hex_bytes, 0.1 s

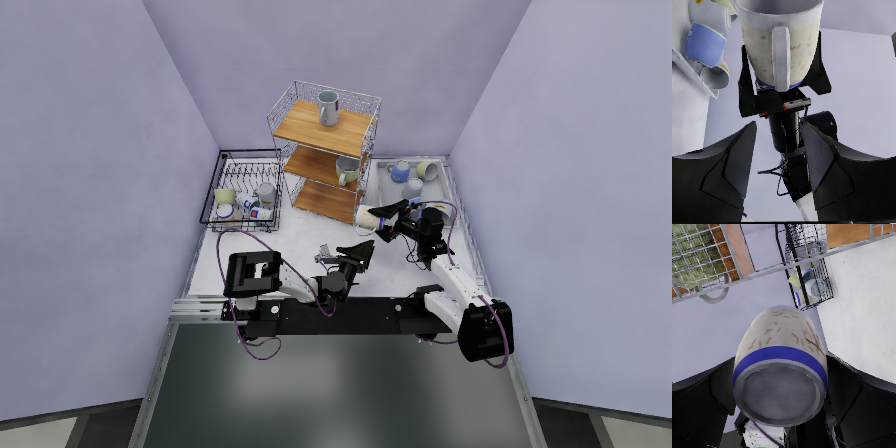R 127 732 442, -74 21 65, 4 96 -26, 80. L 101 735 341, 38 -5 92, -11 -99 -1, 44. Camera 956, -1 87 50, 100 1 0

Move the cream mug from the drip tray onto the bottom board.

80080080080080080092780080080080080080082F
